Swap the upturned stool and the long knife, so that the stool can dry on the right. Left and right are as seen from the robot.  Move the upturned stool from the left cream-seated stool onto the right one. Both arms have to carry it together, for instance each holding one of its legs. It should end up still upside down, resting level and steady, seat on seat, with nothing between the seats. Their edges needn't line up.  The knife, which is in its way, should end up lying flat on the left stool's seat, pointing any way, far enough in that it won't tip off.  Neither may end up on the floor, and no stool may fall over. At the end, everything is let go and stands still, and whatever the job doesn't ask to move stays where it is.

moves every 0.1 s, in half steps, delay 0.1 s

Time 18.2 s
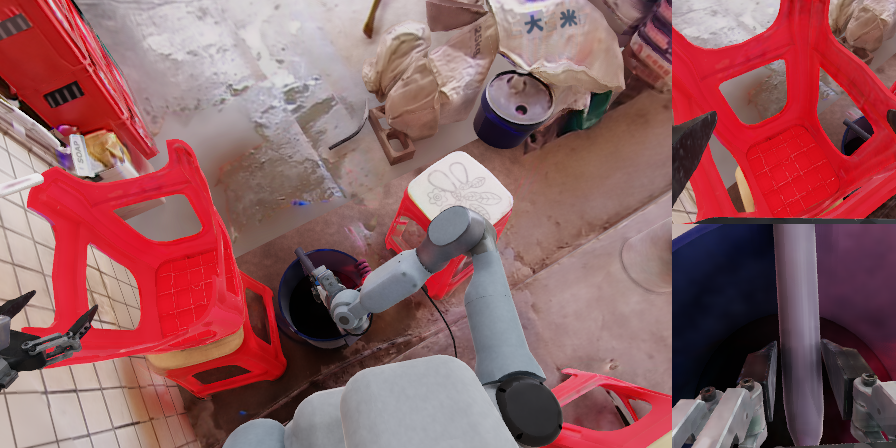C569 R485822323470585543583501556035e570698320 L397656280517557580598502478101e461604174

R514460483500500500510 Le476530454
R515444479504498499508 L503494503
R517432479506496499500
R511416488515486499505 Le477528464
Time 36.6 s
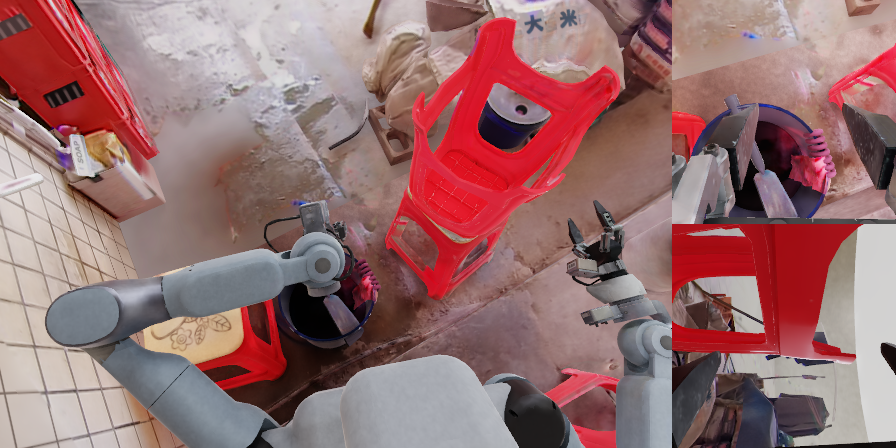C569 R635704338479500598498400499101e632708176 L493738334501587550597487521054e407659273

L480636461483478504500
L488640462483478504500
Re504488499 L489638469483478502500
Re504486499 L491638467483478502500
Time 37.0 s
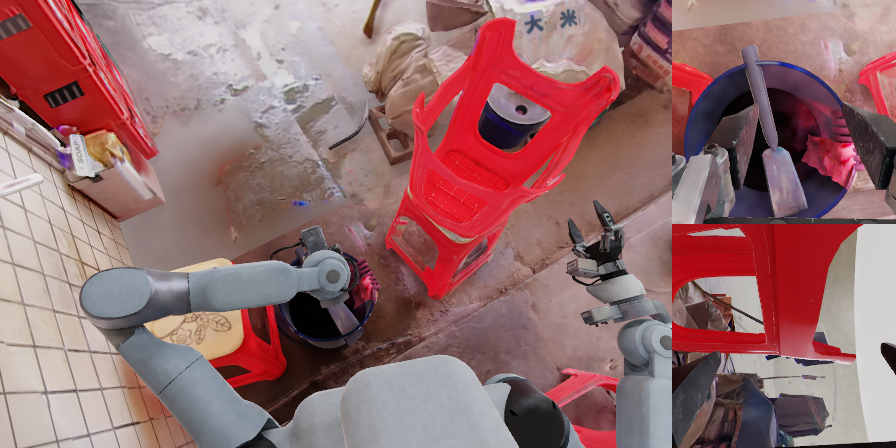C569 R635704338479500598498400499101e633708176 L491765326493592539593491536054e412669280

L488638471485478503500
L490638471485478505500
L487624475485480505500
L490608479487482503500
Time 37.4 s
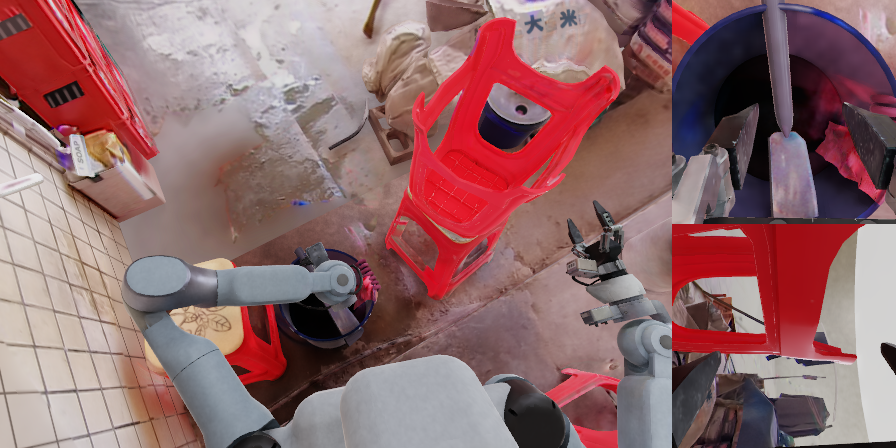C569 R635705338479500598498400500101e633707176 L490791319487595528587497550054e417682286

L490574488491486502500
L494548492496492501500
L495520503
L495508503
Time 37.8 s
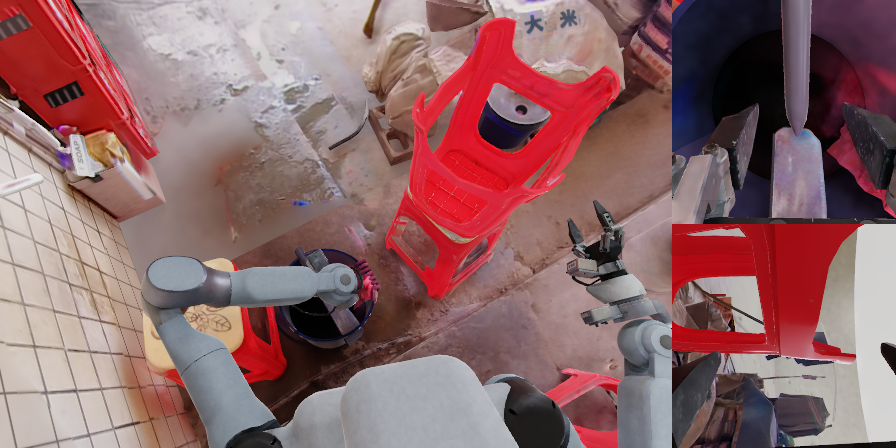C569 R635705338479500598498400500101e633707176 L490802317485596523584500555054e420689287

L497502505
L497502505
L497502505
L497502505
L497500503
hold
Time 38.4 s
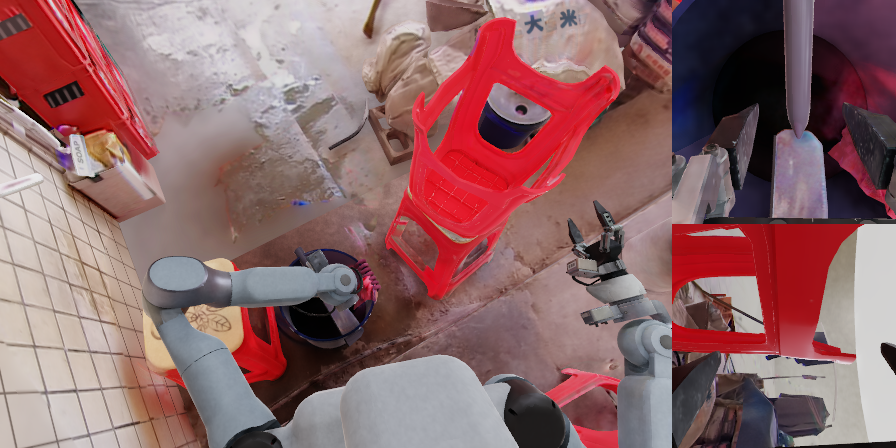C569 R635705338479500598498400499101e633706176 L489802317485596523583500555054e420690287

hold
L499510506
L496520507
L493544511
L493560515
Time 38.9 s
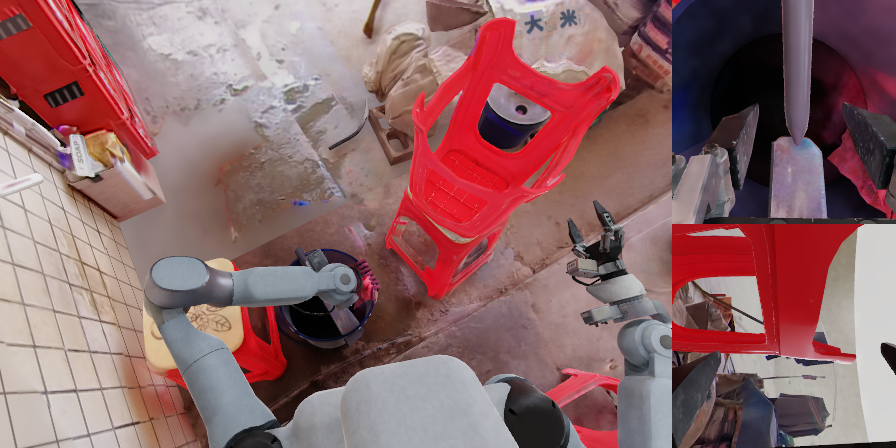C569 R635705338479500598498400499101e633706176 L489806319485596524583499555054e421692288

L491566514
L491562514
L490552510
L490544508
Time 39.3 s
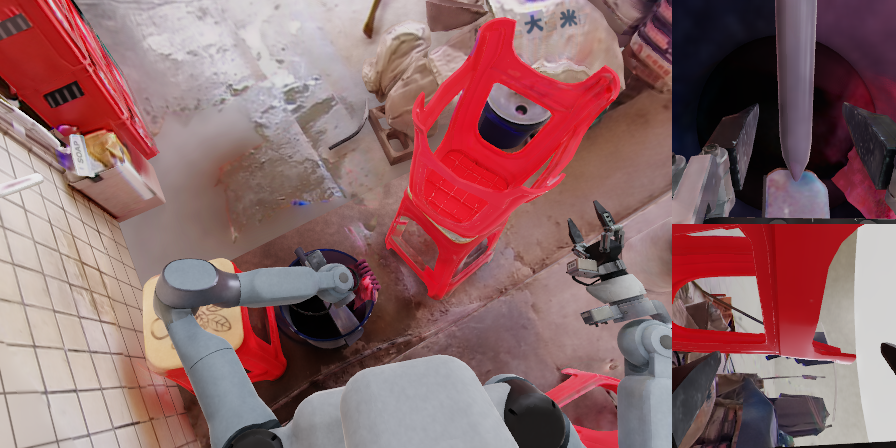C569 R635705338479500598498400499101e633706176 L487818322485596523583500555054e423698288

L495530505
L497520503
L500508500498500500460
L500504500498500500460
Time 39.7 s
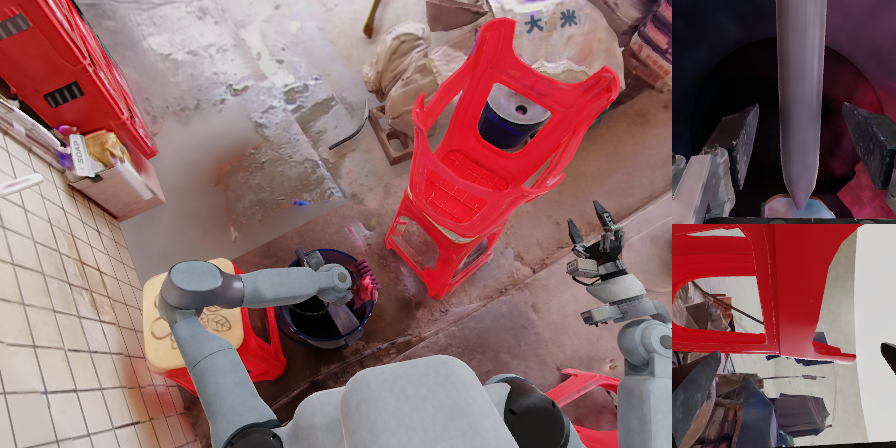C569 R635705338479500598498400499101e633706176 L486822323485596523583500555044e424700288

L500500498500500500460
L502500498500500500475
L502500498500500500476
L502500498500500500476
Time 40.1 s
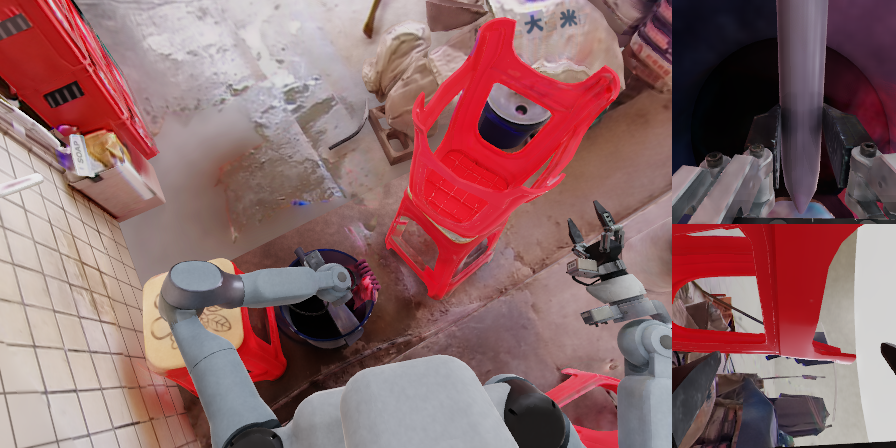C569 R635705338479500598498400499101e633706176 L486822323484596523583500556024e424700288

L502500498500500500476
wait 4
L500492498
L500484498
L498462502
L492444508500502500490
L479418510502512500490
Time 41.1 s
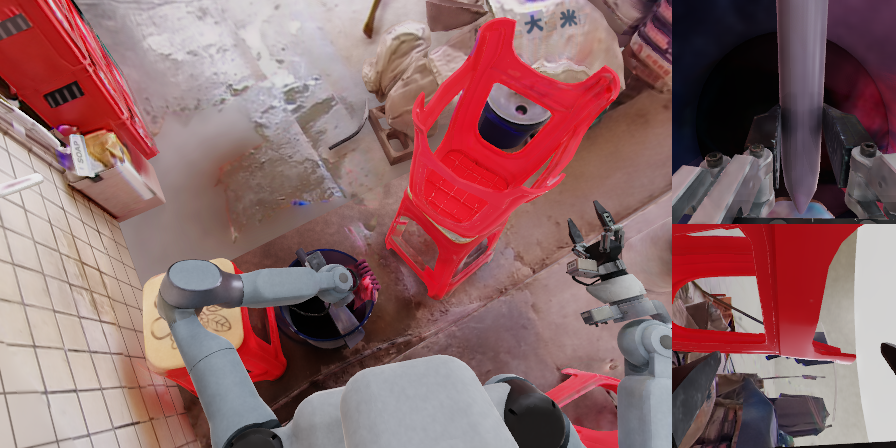C569 R635705338479500598498400499101e633706176 L487817322485596522584501554024e421696287

L468400505502520500490
L453388500500532500490
L443386498500540500490
L425396496502548498490
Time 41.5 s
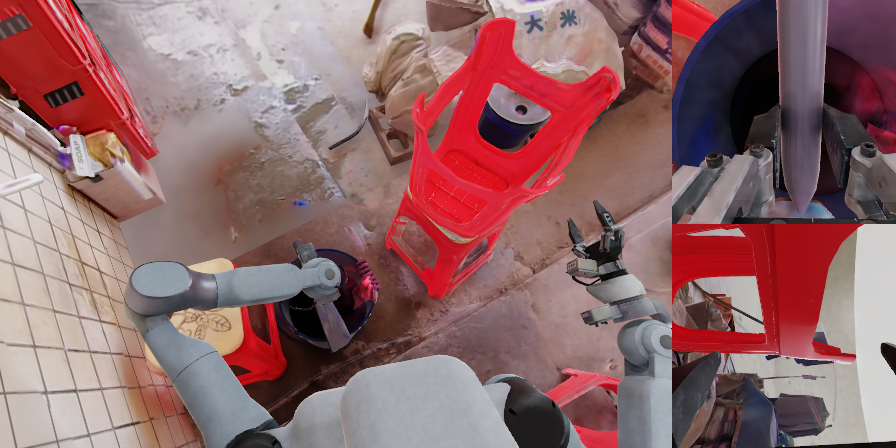C569 R635705338479500598498400499101e633706176 L481799321489597523593502537024e412684281

L418410492500554498490
L402434482500554500490
L397448485500556500490
L386466479498554502490e440456364
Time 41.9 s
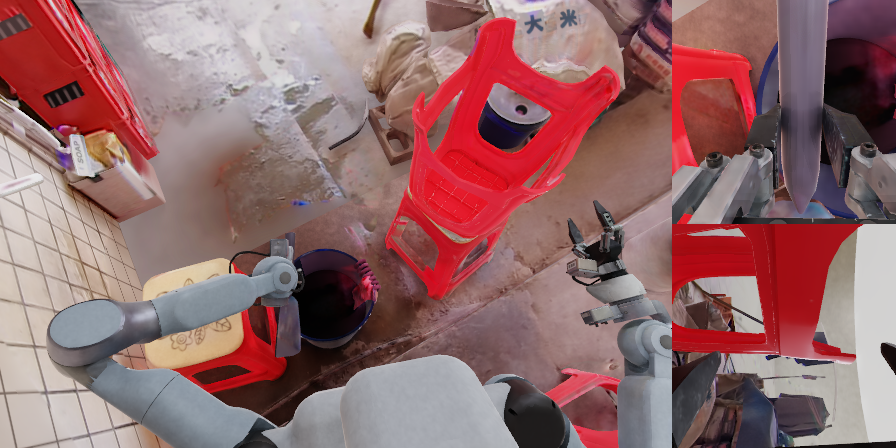C569 R635705338479500598498400499101e633706176 L462783317501597524600501490024e394668256

L379474481500552500490e457458370
L367482479500548500490
L360490477498542502490
L356496476497536503490e501442431
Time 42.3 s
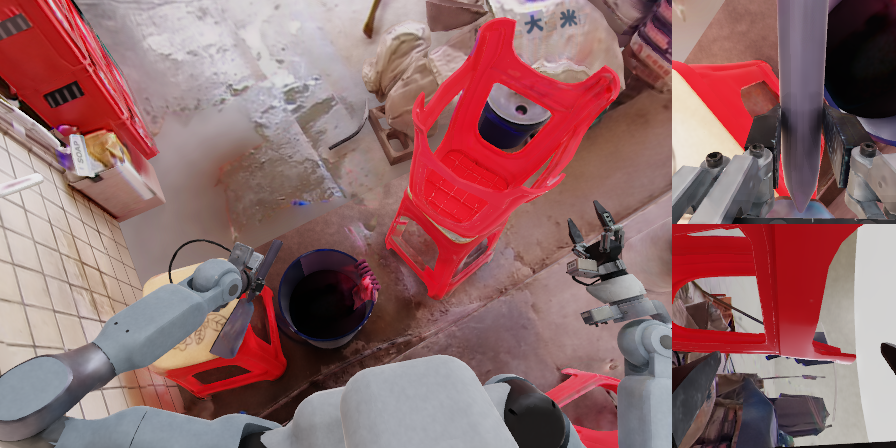C569 R635705338479500598498400499101e633706176 L440780312511597521588500452024e388658235

L353504477498526502490e502458445
L373510482500518500490
L385512484502512502490
L410512488502506500490e513468505
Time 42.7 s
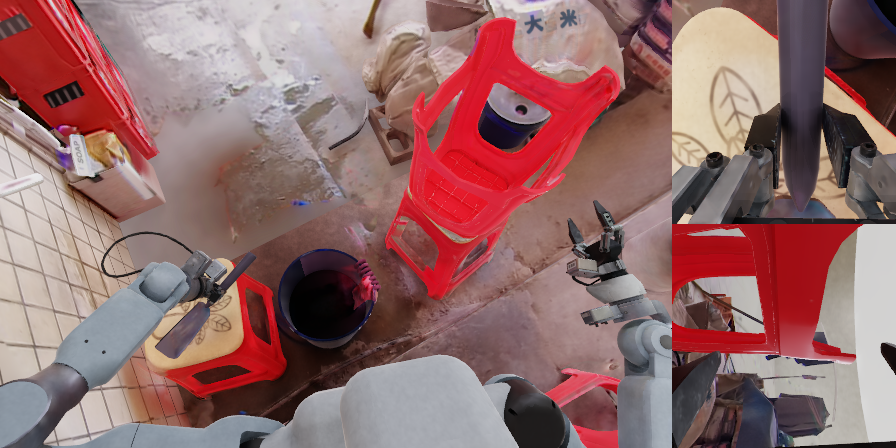C569 R635705338479500598498400499101e633706176 L415782307514598517578500437024e389650228

L428512492500502500490e516466520
L446506494
L464504498502500500490
L485500501
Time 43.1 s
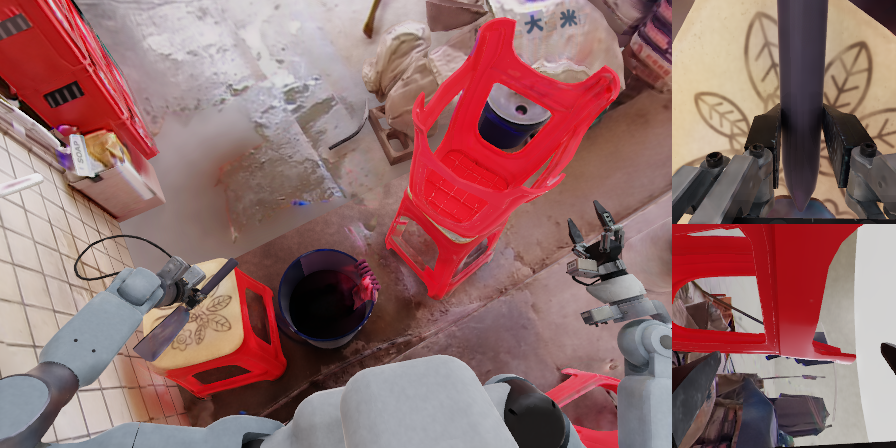C569 R635705338479500598498400499101e633706176 L405785305514598517576500435024e390647229

L493498505e503494505
L499498506e505494507
L495496505
L497498503
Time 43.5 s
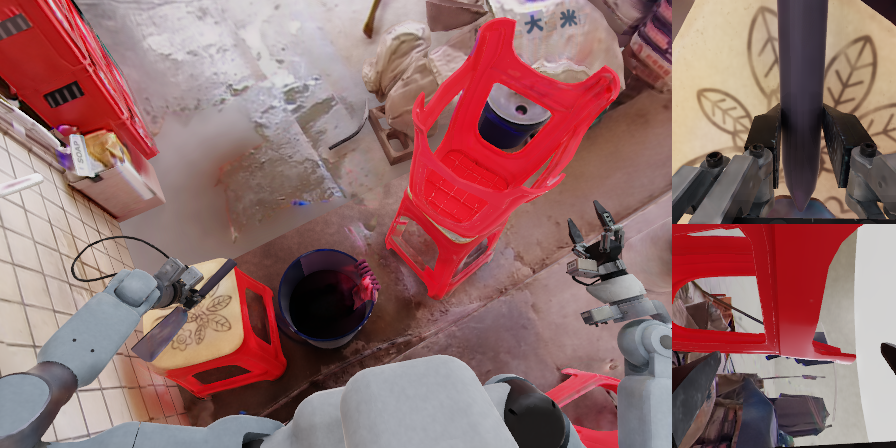C569 R635705338479500598498400499101e633706176 L405785305515597517576500435024e390646229

L497496505
L499496506
L499498504
hold
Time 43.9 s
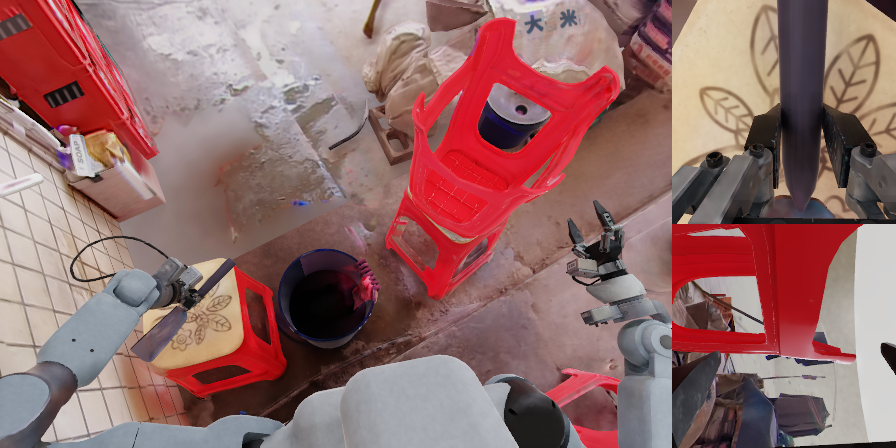C569 R635705338479500598498400499101e633706176 L404785305515597518577500436024e390646229

hold
L500508500
L500518500
L502534498
L503546497
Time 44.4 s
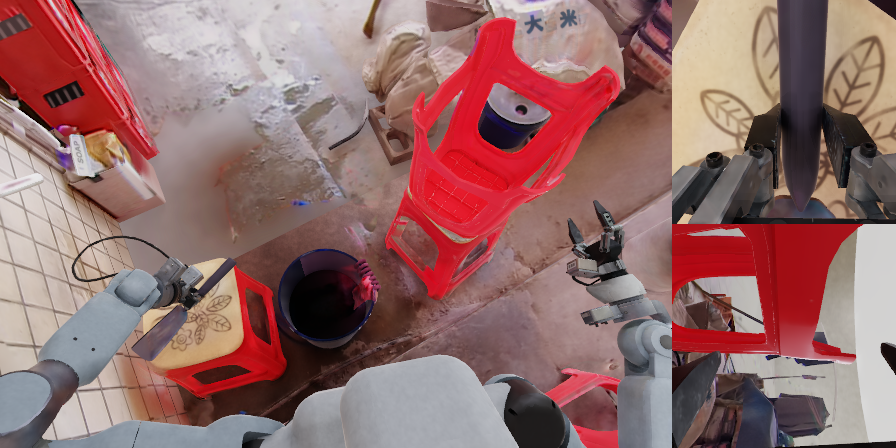C569 R635705338479500598498400499101e633706176 L404787306514597518576501435024e390648231

L503538495e499516524
L501524494e500508516
L499510496
L498504498
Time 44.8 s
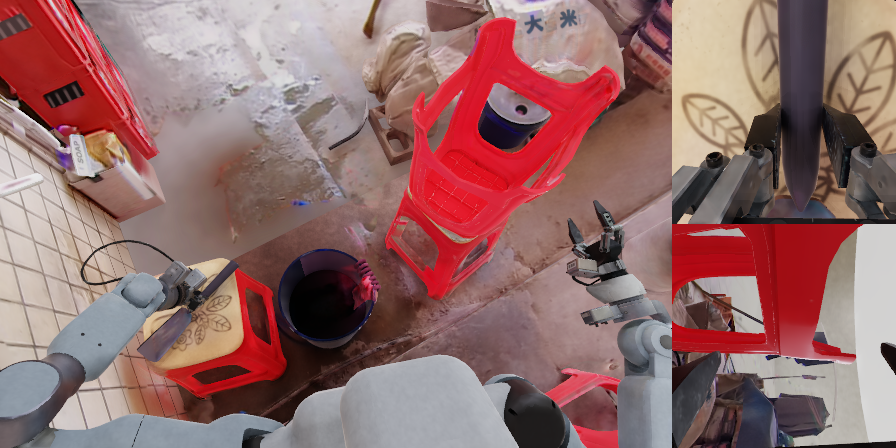C569 R635705338479500598498400499101e633706176 L405792306515597518577500436024e390650234

hold
hold
L500502500498502502514
L500502500498502502505
hold
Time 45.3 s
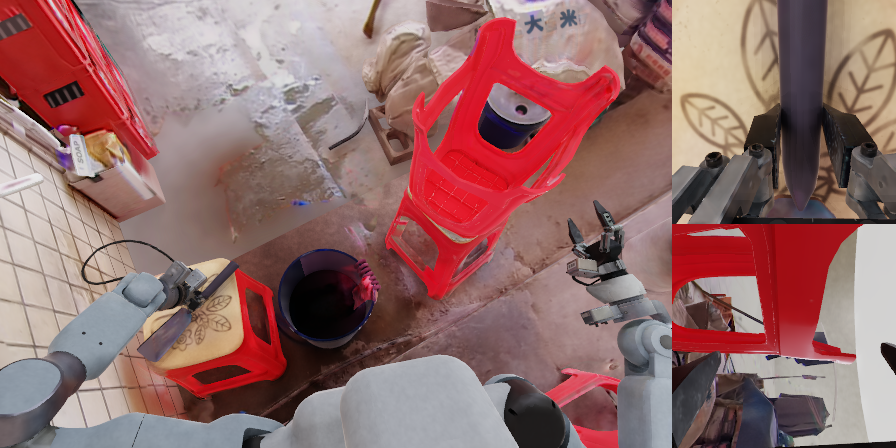C569 R635704338479500598498400499101e633706176 L405792307514597518576501435030e390650234

L498504491
L500504492
L499502496
L500496498500500500509
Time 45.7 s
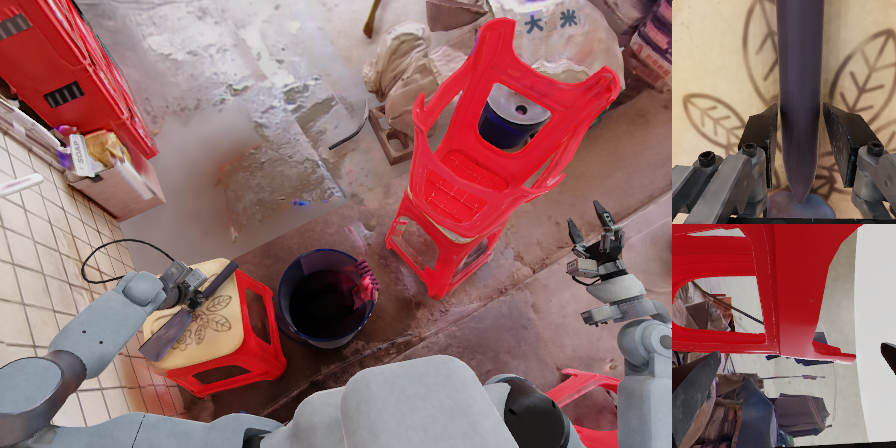C569 R635704338479500598498400499101e633706176 L404792306514597517576500435029e390649234

L498490498500500500509
L497476495500500500514
L495464493500500500509
L498446498502500500506
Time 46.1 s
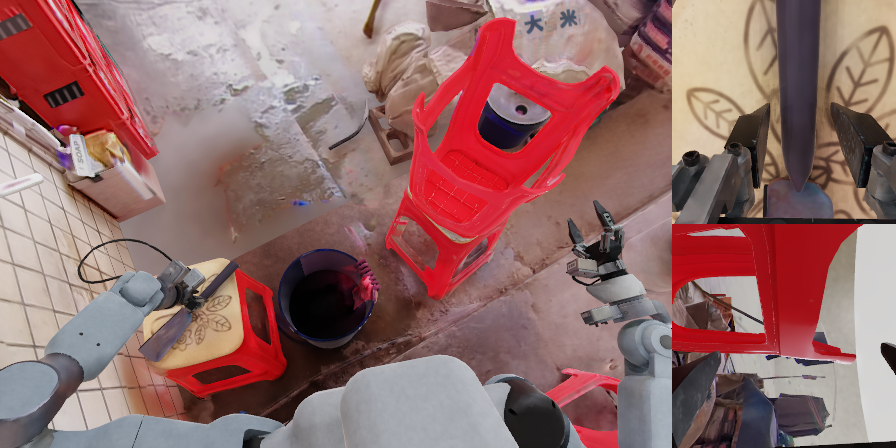C569 R635704338479500598498400499101e633706176 L404788305514598517576500435043e391647232

L502434502
L513426515
L521422525
L526432528e532446513
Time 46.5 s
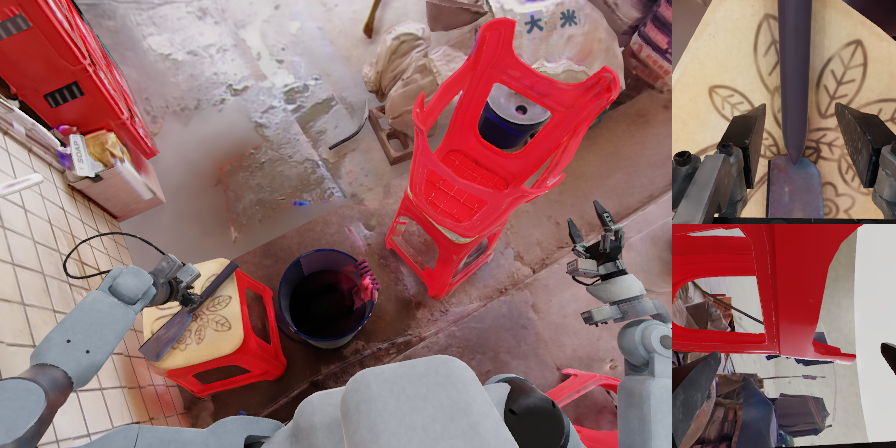C569 R635704338479500598498400499101e633706176 L406775306514598517577500436044e394640228

L528440531e534448522
L518460520
L513474513
L507488506
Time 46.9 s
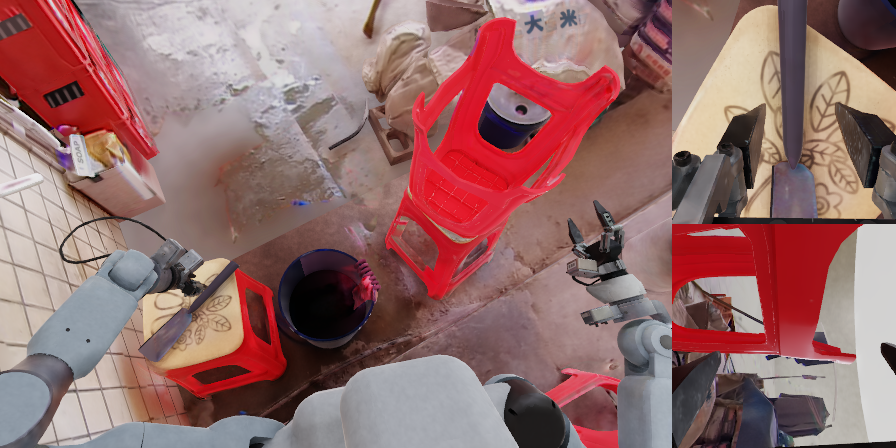C569 R635704338479500598498400499101e633706176 L409766311514597518576501436044e398633230

L503494505e510488508
Le508490508
hold
hold
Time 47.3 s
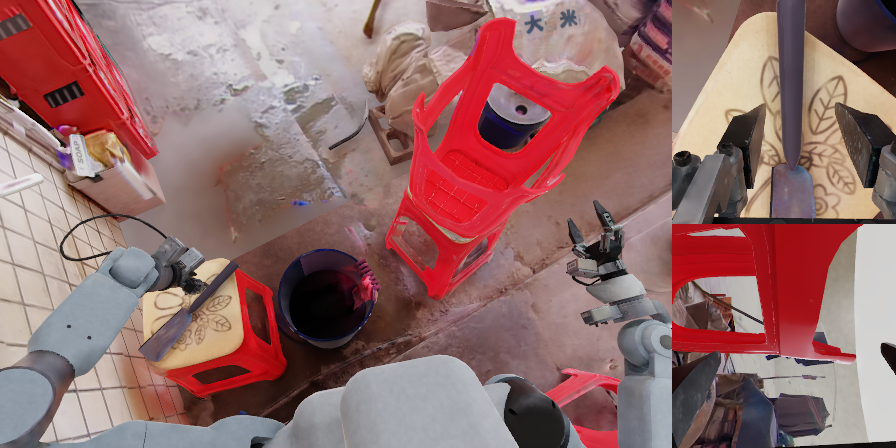C569 R635704338479500598498400499101e633706176 L410766311514597518576501435044e399631231

hold
hold
hold
hold
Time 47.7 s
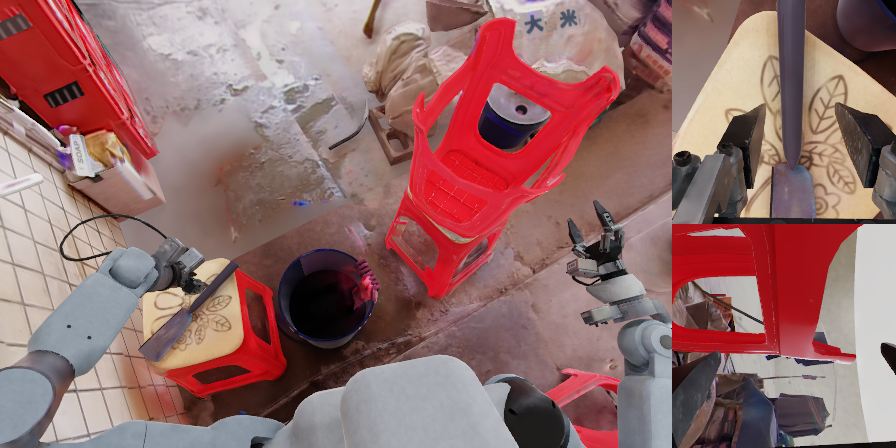C569 R635704338479500598498400499101e633706176 L410766311514597518576501435044e399631231

hold
hold
hold
hold
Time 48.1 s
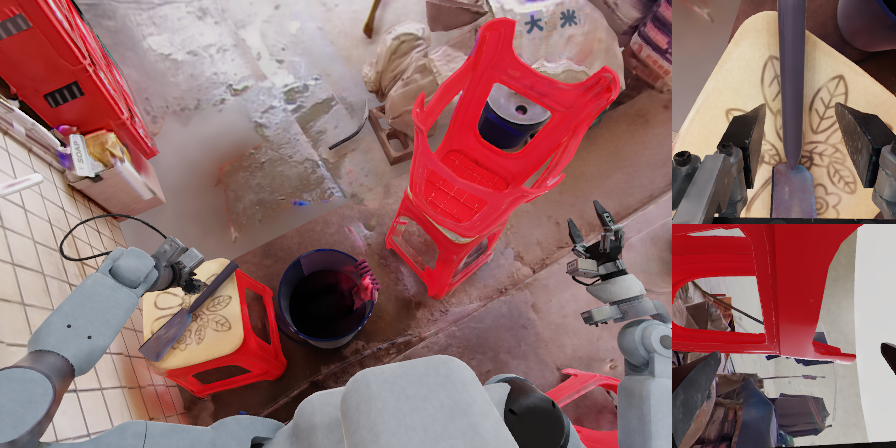C569 R635704338479500598498400499101e633706176 L410766311514597518576501435044e399631231

hold
hold
hold
hold
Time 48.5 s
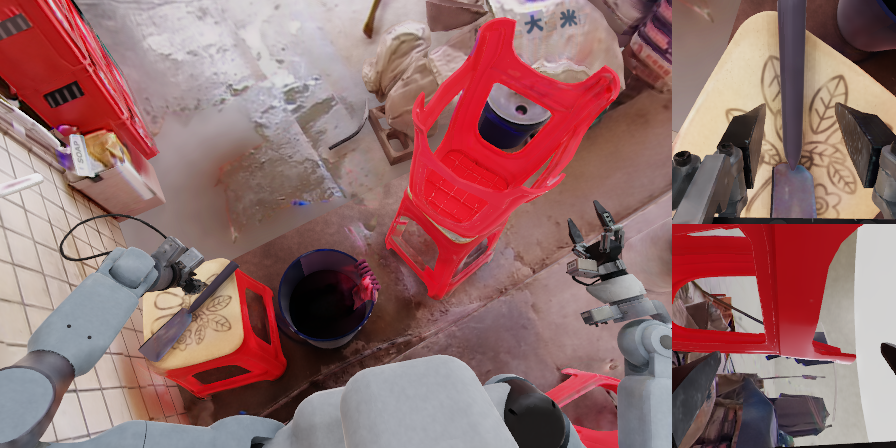C569 R635704338479500598498400499101e633706176 L410766311514597518576501435044e399631231

done
